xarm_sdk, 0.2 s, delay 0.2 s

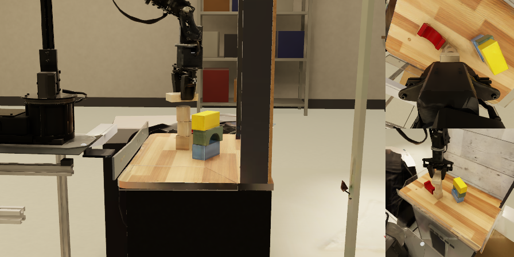R 255 62 116, -3 1 -100, 50 -87 -3, 29. Camera 339 -957 242, -6 98 -19, 100 6 0
arm.set_servo_cartesian([255.1, 62.4, 116.3, -178.5, 1.0, 29.8])
arm.set_gripper_position(473)

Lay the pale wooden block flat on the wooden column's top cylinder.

arm.set_servo_cartesian([259.3, 65.4, 118.1, -179.9, 1.0, 30.5])
arm.set_gripper_position(0)
